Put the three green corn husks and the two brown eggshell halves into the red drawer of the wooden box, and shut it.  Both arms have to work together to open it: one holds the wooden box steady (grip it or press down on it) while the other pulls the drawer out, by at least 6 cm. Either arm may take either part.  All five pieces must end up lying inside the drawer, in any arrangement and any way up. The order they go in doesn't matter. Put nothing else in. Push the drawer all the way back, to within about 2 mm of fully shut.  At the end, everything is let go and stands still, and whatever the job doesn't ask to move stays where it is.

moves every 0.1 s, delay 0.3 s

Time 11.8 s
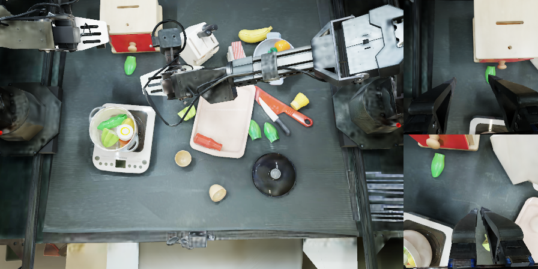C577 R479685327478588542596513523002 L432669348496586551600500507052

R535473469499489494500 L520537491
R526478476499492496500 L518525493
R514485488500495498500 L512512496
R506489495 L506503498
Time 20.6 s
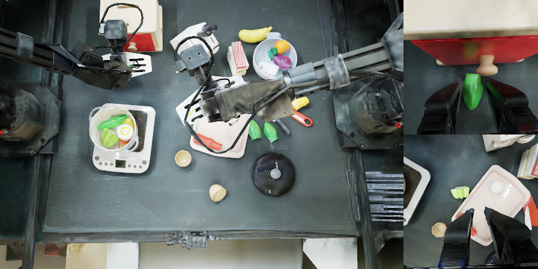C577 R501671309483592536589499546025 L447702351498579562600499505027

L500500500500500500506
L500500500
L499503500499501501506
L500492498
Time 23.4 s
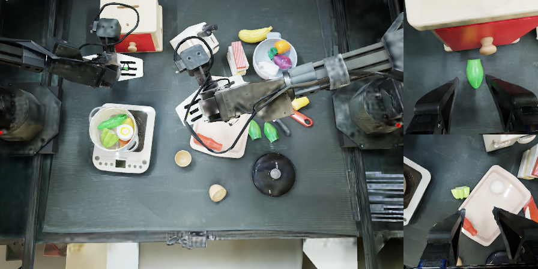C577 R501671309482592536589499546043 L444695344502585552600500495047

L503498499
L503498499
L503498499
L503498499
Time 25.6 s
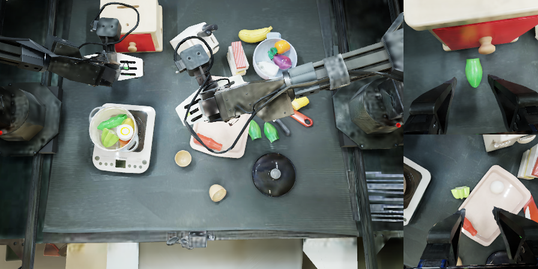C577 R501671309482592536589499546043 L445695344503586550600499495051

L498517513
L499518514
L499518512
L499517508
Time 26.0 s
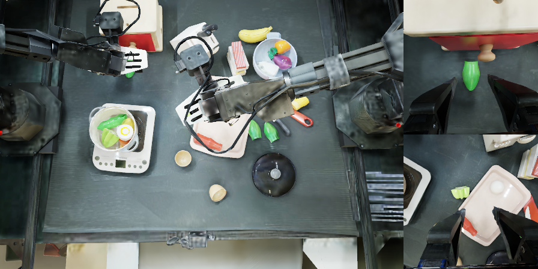C577 R501671309482592536589499546043 L447697346499590544600499505051

L498514504
L497512502
L497509502
L496507502
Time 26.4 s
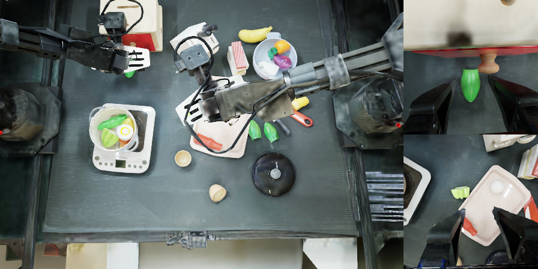C577 R501671309482592536589499546043 L447701349499590544600499504051

L495506501
L494506501
L494506501
L494506501
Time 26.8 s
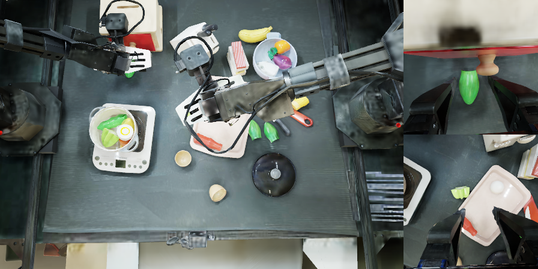C577 R501671309482592536589499546043 L448703349500590544600498504051

L494506501
L495506501
L495506502499499500500
L495506503499499498500
L494506502
L494506501
L493506501
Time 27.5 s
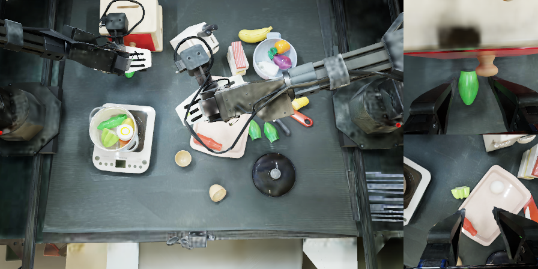C577 R501671309482592536589499546043 L448703350501590544600497504051

L493506501
L493506501
L493506501
L493506500
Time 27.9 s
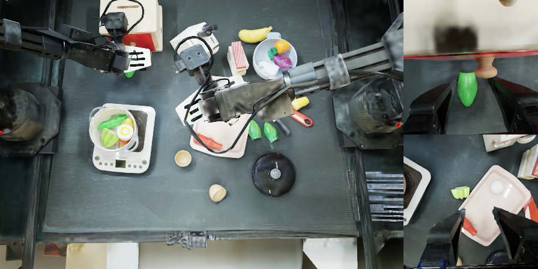C577 R501671309482592536589499546043 L448703350503590544600495503051

L493506501
L489505501
L485504501
L485505501
L487505501499498503500
L490505501499498503500
L490505501499498503500
L491505501
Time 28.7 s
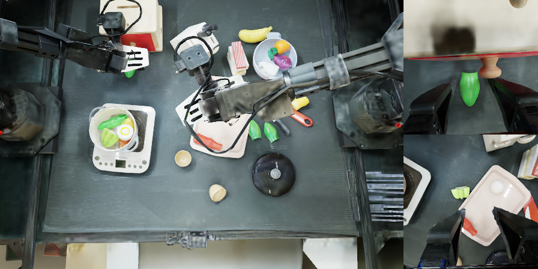C577 R501671309482592536589499546043 L447703350504590544600494503051

L491505501
L491505501
L491505501
L492505501500499502495
L492506500500499502495
L492506500499499502492
L493505500499499502492
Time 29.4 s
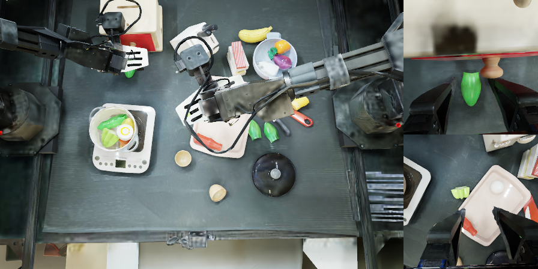C577 R501671309482592536589499546043 L447703350503590544600495503051

L494505500499499502492
L494505499499499501492
L495505499499499501492
L495505499499499502492
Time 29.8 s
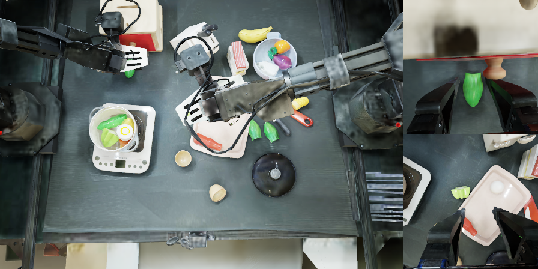C577 R501671309482592536589499546043 L446703350502590544600496504042

L494505499499499502492
L494505499499499502492
L494505499499499502492
L494505499499499502495
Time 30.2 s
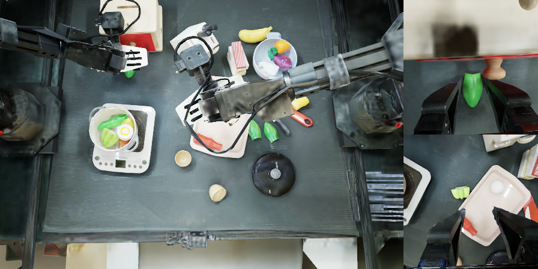C577 R501671309482592536589499546043 L446703350502590544600495504031

L494505499499499502495
L494501499499499502506
L494498499
L494488489
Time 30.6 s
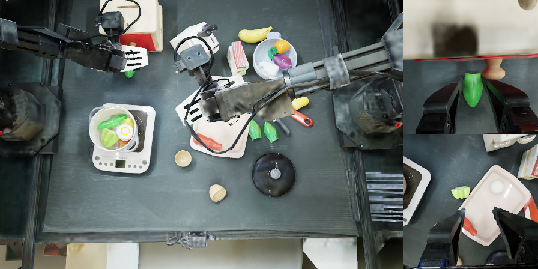C577 R501671309482592536589499546043 L446703350502590544600495504030

L496478479
L499457476
L500443478
R485500513502504503500 L500431486500498500500
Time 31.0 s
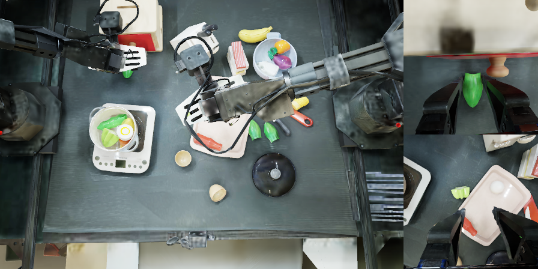C577 R501671309482592536589499546043 L445701349500590543600497506030

R469501526505509507500 L500426491500497499500
R452502541507514510500 L500442518499495500500
R444503550508517512500 L501459542499493500500
R440503553509518512500 L499479566499490500500
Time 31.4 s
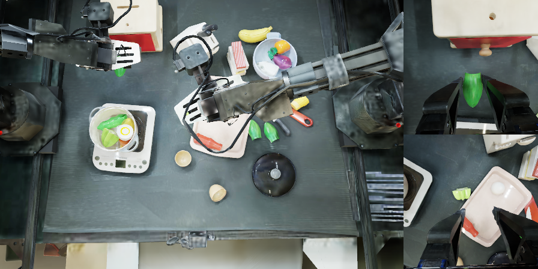C577 R498671311481591537590501544043 L445681343499590543600498506030

R440502552509518512500 L499490574499489501500
R440502552509518513500 L499498574499490501500
R441501552509518513500 L500501573500491501500
R449510550508515511500 L501506566500491500500
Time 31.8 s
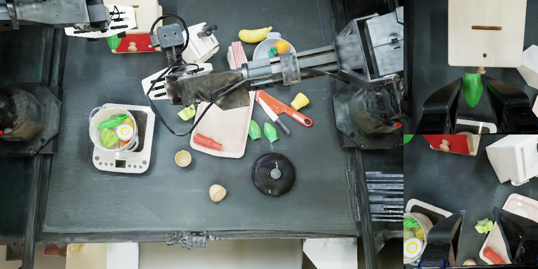C577 R482672324478585547595509528043 L444668354496591542599499512030

R458519547507512509500 L502511560500491500500
R473529539505507505500 L502516540500493500500
R483533533503504503500 L502519523500496500500
R489531526 L503517511
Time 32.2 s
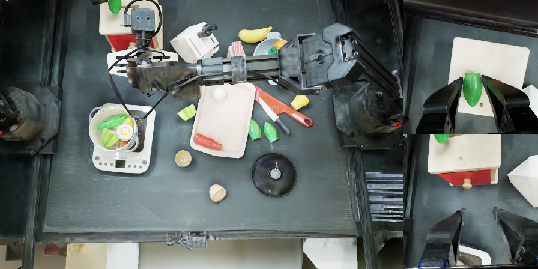C577 R461674340477577560597522510043 L443669378489591540597501523030

R491527523 L503515505
R493518519 L501511503
R494512516 L499510501
R496505512 L498510499
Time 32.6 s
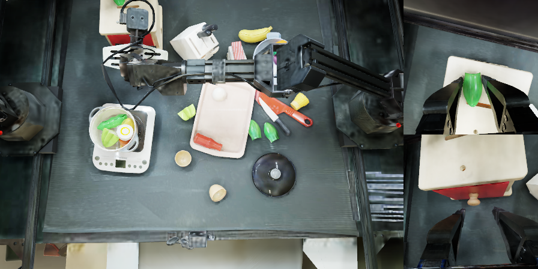C577 R453687351478574564597525504043 L443675389487591539596501529030

R497500507 L497510499
R497497504 L497510499
R498496503 L497510499
R498497503 L497510499
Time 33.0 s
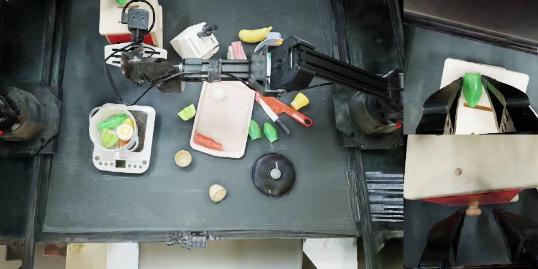C577 R452692355478574564597526503043 L444675389488591541596499529030

R499497503 L497510499
R499497503 L497510499
R499497503 L497510499
R499497503 L497510499
R499497503 L497510499
R499497503 L497510499
R499496503 L497510499
R499497503 L497510499
R499498503 L497510499
R499498502 L497510499
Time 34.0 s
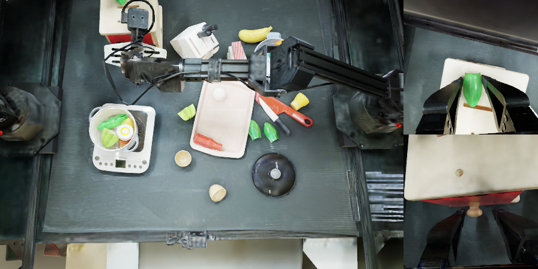C577 R452692356478574564596526503043 L444675389488591541596499529030

R499498502 L497510499
R500499502 L497510499
R500499502 L497510499
R500499502 L497510499
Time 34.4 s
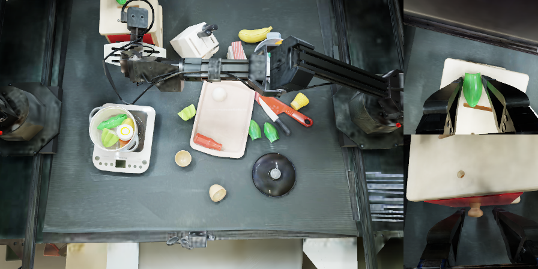C577 R451692356477573564596526504043 L444675389488591541596499529030

R500499502 L497510499
R500499502 L497510499
L497510499
L497510499
L497510499
R496500500500500500465 L497510499
R493500500500500500465 L497510499
R495500500499500500478 L497510499
R498502499499500500488 L497510498
R498501486499500500488 L497510498
R498501472499500500488 L497510498
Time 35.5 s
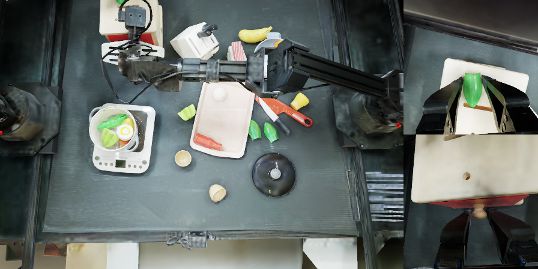C577 R450691357477573565596526504021 L444675390488591541596499529030

R498501462 L497510498
R498501455 L497510498
R498500452 L497510498
R498501451 L497510498
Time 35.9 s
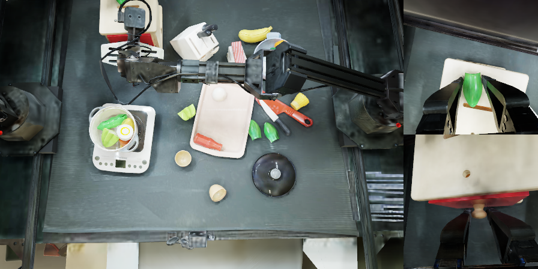C577 R450691356478573565597526503021 L444675390488590541596499529030

R499501453 L497510498
R499501456 L497510498
R499500468 L497510498
R499501478 L497510498
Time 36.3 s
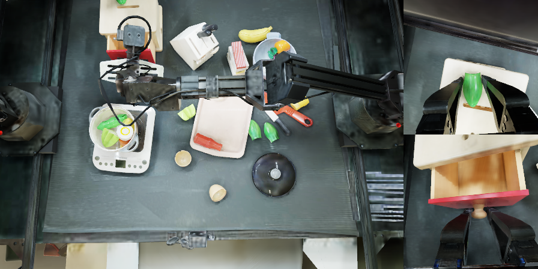C577 R451691343479573565597526503021 L444675390488590541596499529030

R499501485 L497510498
R499501487 L497510498
R498500487 L497510498
R498500487 L497510498
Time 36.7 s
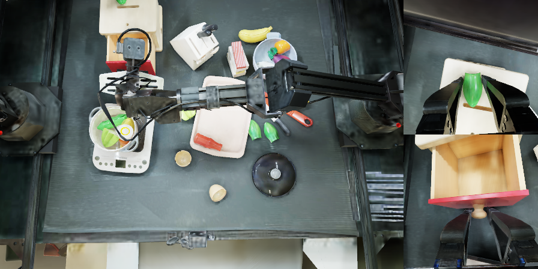C577 R451691337479573565597526503021 L444675390488590541596499529030

R498500487 L497510498
R498500487 L497510498
R498500487 L497510498
R498500489 L497510498
R498500491 L497510498
R499500494 L497510498
R499500495 L497510498
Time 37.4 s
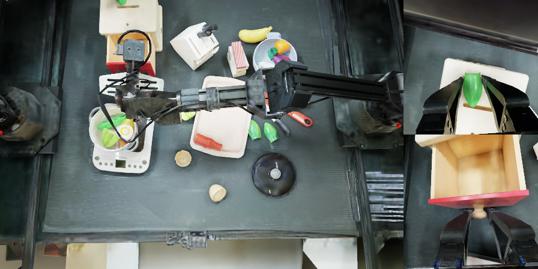C577 R451691335479573565597526503021 L444675390488590541596499529030

R499501495 L497510498
R499501495500498500540 L497510498
R499501495500498500540 L497510498
R499498497500499501532 L497510498
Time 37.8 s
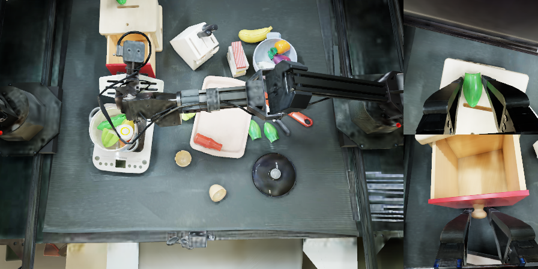C577 R451691335479573565597526503021 L444675390488590541596499529030

R501495504500501501512 L497510498
R502494508 L497510498
R502493509 L497510498
R502493509 L497510498
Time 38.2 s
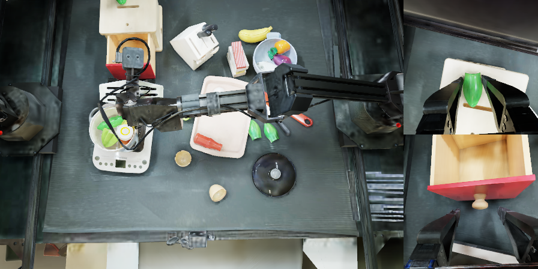C577 R450693331477574564597525506060 L444675390488590541596499529030

R502492509 L497510498
R504480500 L497497498
R507467492 L497483497
R512449484501500501500 L502479478493504500500
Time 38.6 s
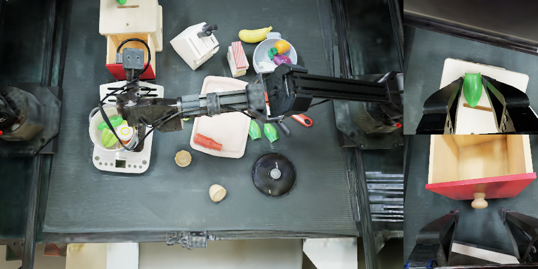C577 R450694331477574563597525506061 L444675390488590541596499529030

R517439479500497500500 L509477460489509498500
R530451476499490499500 L515481443486513496500
R530471484498490498500 L513488458490510496500
R541483481497485498500 L512494453489510496500
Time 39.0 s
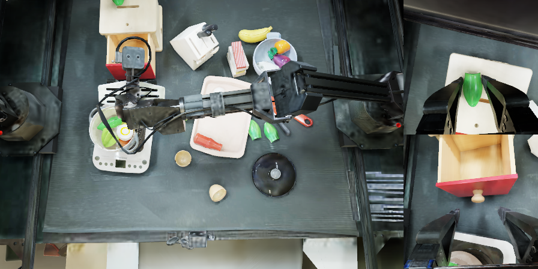C577 R452687328477574563597525505061 L443673387486592536596503528030

R553490477496480496500 L511500447487511497500
R562488468495476496500 L513502436485513497500
R566490465495473495500 L512507447490509498500
R568495466496472494500 L508511463495505499500
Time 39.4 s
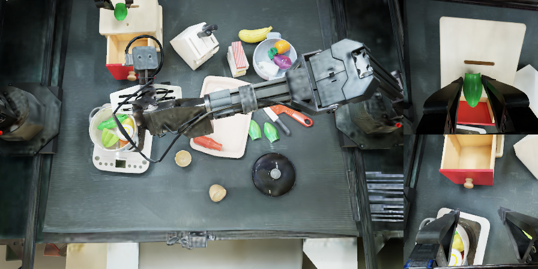C577 R464674318469577556595523520061 L448669369495597522599502514030

R569501473497468492500 L504508480
R569506478498464490500 L502503491
R565513486500462489500 L500500497
R562516491501462488500 L500499498
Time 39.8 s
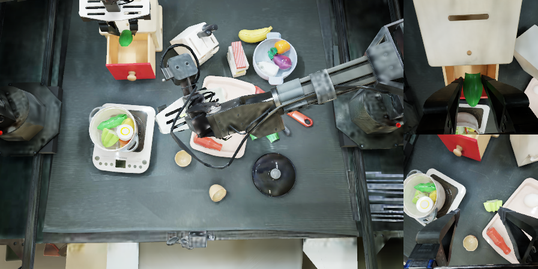C577 R487669305457582539584520551061 L452672353497599511600502504029

R559519494501462488500 L500498498
R557520498501463487500 L500498498
R556522500501464487500 L500498498
R557523499502465487500 L500498498
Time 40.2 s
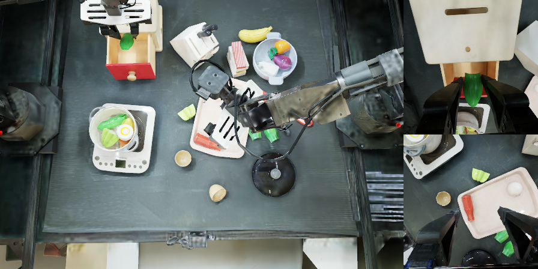C577 R509671298454587516550510586061 L452672352498599511600502503029

R557526499502465486500 L500499498
R557529499502465486500 L500499498
R549535503501471487500 L501498499
R541541506502477489500 L501498499
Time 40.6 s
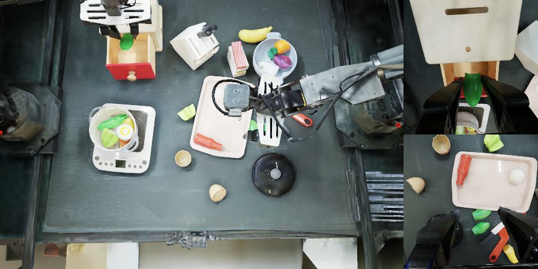C577 R527675297462592499502502600061 L452672352497599511600502503029

R529541508502485492500 L501498499
R521539508501491494500 L501498499
R514528507500497495500 L501498499
R511518506500501495500 L501498499
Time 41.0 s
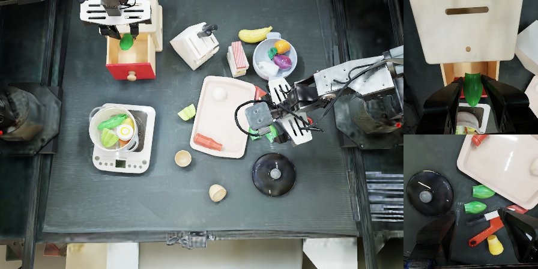C577 R541684297473596490464499593061 L452672352497599511600502503029

R508512504500502496500 L500499498
R508511504500502496500
R508511504500502496500
R508511504500502496500
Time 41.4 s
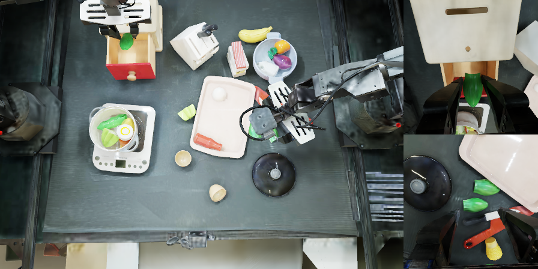C577 R544689298475596489458499591061 L452672352498599511600501503029

R507511504500502496500
R508511504500502496500
R508511504500502495500
R508510504500502496500
R508510504500502496500
R507510504500502496500
R507510504500502496500
R507510504500502496500
R507510504500502496500
R507510504500502496500
R506508503500502497500
R504505502
R502502501
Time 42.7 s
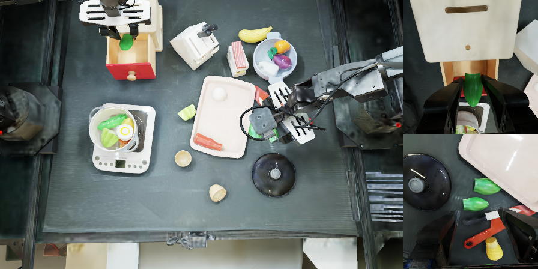C577 R545690299476597490458500591061 L452672352498599511600501503029

R501502501
R502502500
R501502500
R501502501
R501502501
R502501501
R502510497499501499500 L501513501
R502519493498502498500 L501526501
R502520493 L501536502
R502517495 L500540501
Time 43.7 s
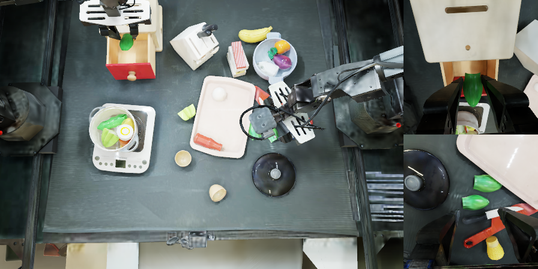C577 R546692299478597490459500591061 L452672352499599511600501503029

R501512498 L500535501
R501509500 L500530501
R501507502 L499527501
R501506504 L499525501
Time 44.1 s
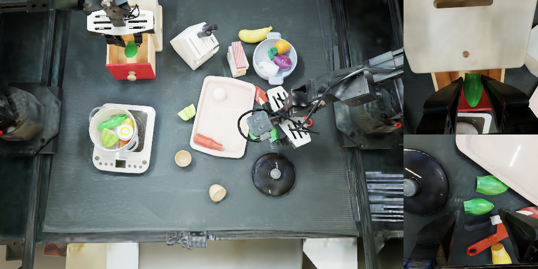C577 R546697298479597489461502592061 L452681352499599512600500503029

R501508504 L499523501
R501510502 L499522501
R502510501 L498516500
R502510500 L498509501
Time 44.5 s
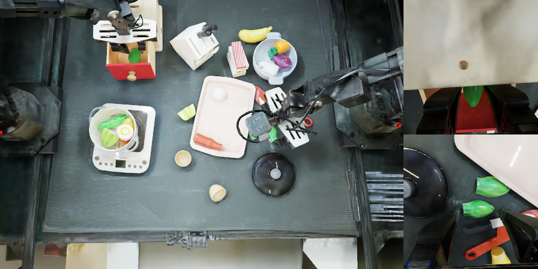C577 R545700298479597489461502592061 L453691352499599512600500503029

R503507500 L497505500
R502504500 L498504501
R503503500 L498504500
R503503500 L498503501
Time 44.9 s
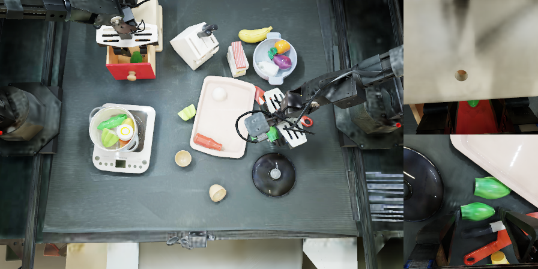C577 R545702299479597489461502592061 L453695352499599512600500503029

R503503500 L498503501
R503503500 L498503501
R503503500 L498503501
R503503500 L498503501
R503503500 L498503501
R503503500 L499502501
R503503500
R503503500
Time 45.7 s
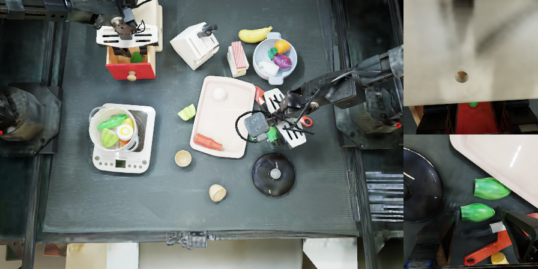C577 R545703299478597489461502592061 L453696352499599512600501503029

R503503500
R503503500
R503503500500499499495 L499500500500499500514
R503503500500499499495 L500499501500499500508
R504503500500500499490 L500499500
R504503500500500499490
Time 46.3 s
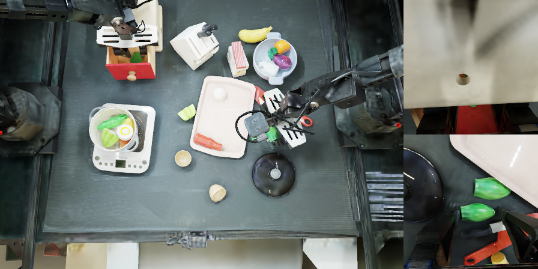C577 R545703299478597489461502592061 L452696352498599511600501503029

R504503500500500499490
R504503500500500499495
R504503500500500499495
R504503499500499499495
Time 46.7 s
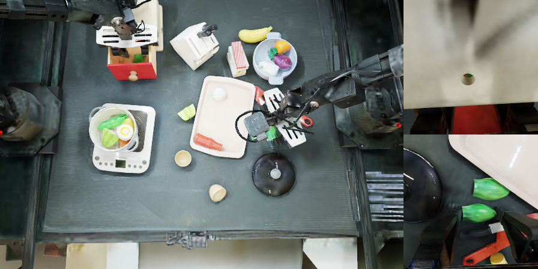C577 R544703299478597489461502592055 L452696352498599511600501504038

R504503499500499498505
R504487500 L500486500
R502471500 L501472500
R489451504500503500500 L502457500
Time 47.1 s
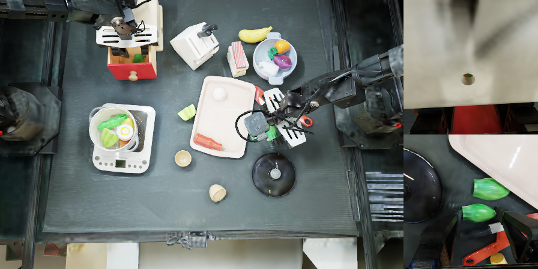C577 R544703299478597489461502592055 L452696352498599511600501504038

R477441507499507501500 L503450500
R466437512498511501500 L501445493500502498500
R460438516497514501500 L498441484500504498500
R449447519496521501500 L491458461500507498500
